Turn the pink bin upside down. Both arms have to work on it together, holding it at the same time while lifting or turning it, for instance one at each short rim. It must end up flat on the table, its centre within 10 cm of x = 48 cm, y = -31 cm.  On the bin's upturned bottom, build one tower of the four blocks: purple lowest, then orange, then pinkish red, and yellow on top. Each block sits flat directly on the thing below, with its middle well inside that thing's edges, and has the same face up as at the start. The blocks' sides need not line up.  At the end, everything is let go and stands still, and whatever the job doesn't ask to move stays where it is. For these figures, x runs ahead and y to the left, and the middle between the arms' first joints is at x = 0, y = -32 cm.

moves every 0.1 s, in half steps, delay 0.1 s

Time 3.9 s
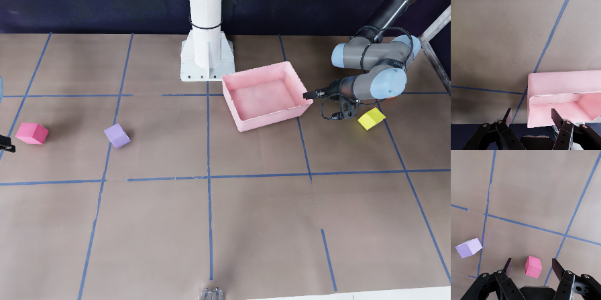C564 R345658312495598518405502468088 L596671398472580553407491465088

R779522471520498500500
R720516484515498500500
R789514498520498500500
R726510503515498500500
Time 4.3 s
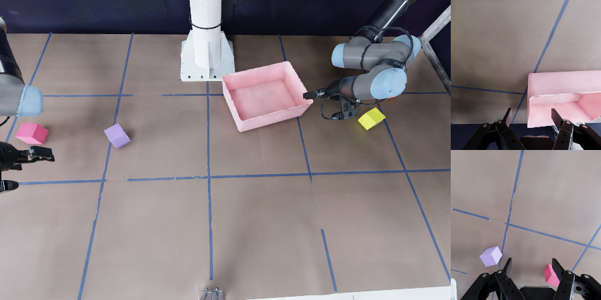C564 R377661308495596526406504467088 L596671398472580553407491465088

R787506524519498503500
R722502524514498503500
R773498548519498503500
R709496540513498501500
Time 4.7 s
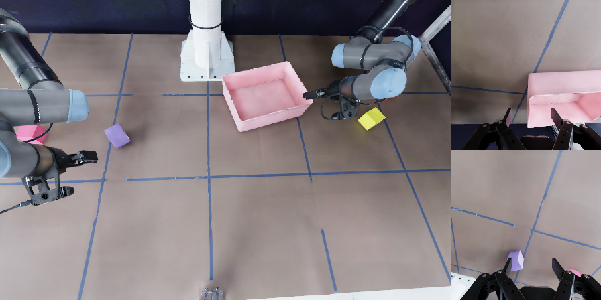C564 R404661309494595532406506467088 L596671398472580553407491465088

R752490564516498502500
R770482582519498503500
R720482571514498503500
R718478580514498503500
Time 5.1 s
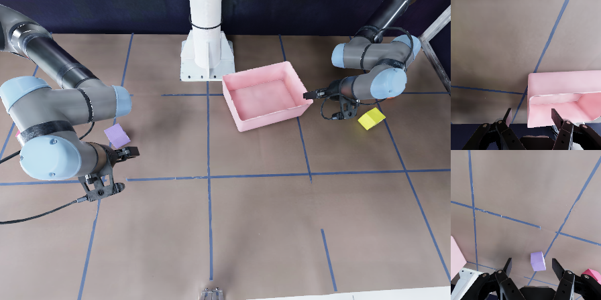C564 R437660317493592539406507466088 L596671398472580553407491465088

R691476579512500503500
R656478568512500502500
R609484551507500501500
R568490532
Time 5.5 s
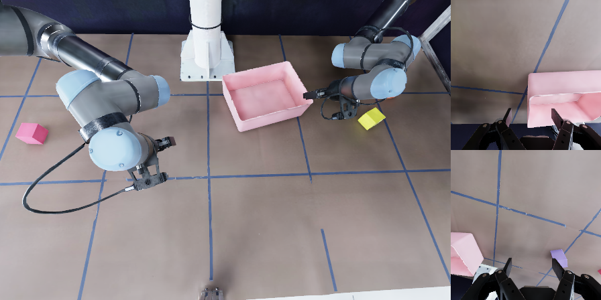C564 R458658325492590543406508466088 L596671398472580553407491465088

R537494519
R519496509
R511498504
R506498504
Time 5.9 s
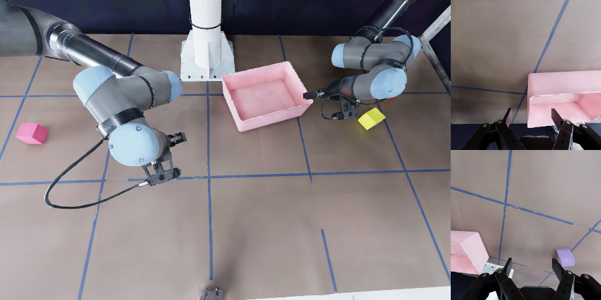C564 R462657327492589544406508466088 L596671398472580553407491465088

R505500502
hold
hold
hold
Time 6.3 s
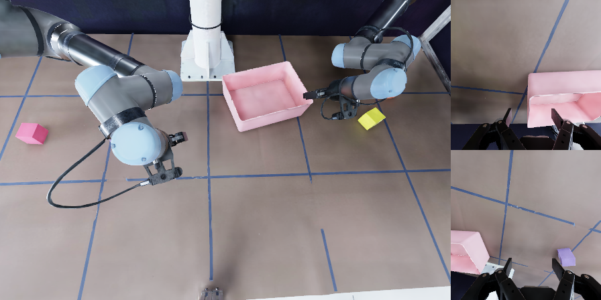C564 R463657327492589544406508466088 L596671398472580553407491465088

R527510512503500501500
R599534549507498501500
R694564606515498504500
R681558601512498503500
R745572658518498505500
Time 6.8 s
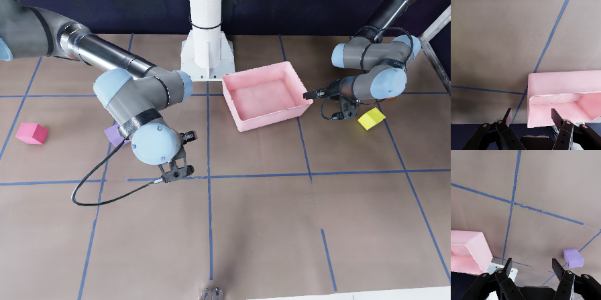C564 R473661332491588546406508466088 L596671398472580553407491465088

R689554630514498503500
R727558679518498505500
R672540641514498503500
R685538671515498504500
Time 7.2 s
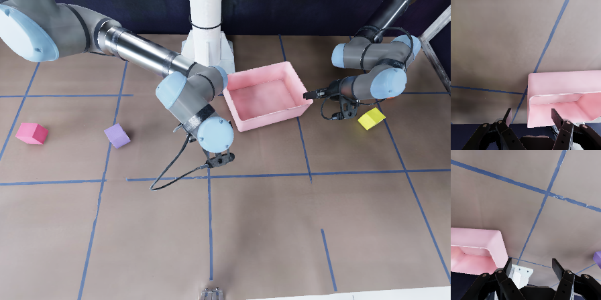C564 R502669352489584553406509466088 L596671398472580553407491465088

R658528654513498505500
R617520619511498504500
R576512580507498501500
R541506545
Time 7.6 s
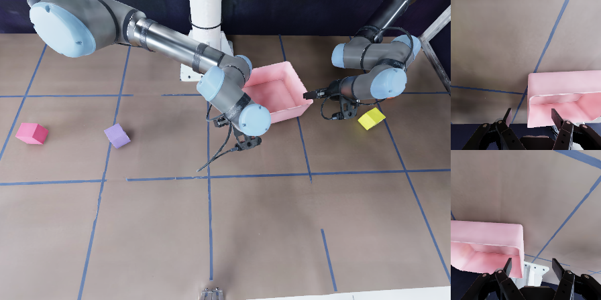C564 R519672369487581557406509466088 L596671398472580553407491465088

R520504522
R508502509
R503500503
hold
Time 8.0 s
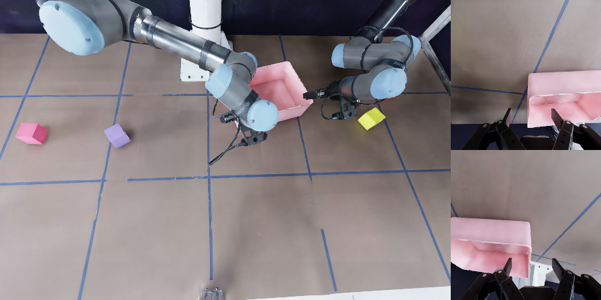C564 R522673372487581558407509465088 L596671398472580553407491465088

hold
hold
hold
R502504499498500501460 L498508505500500500460
R503508501498500501460 L495514509500500500460
